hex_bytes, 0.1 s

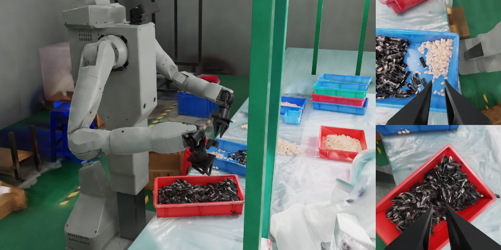R 76 745 1466, 25 91 33, 79 0 -61, 26. L 161 763 1934, -24 85 -47, -88 1 47, 25. Camera 882, 0 34 94, 100 0 0

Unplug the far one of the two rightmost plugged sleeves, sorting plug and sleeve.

done
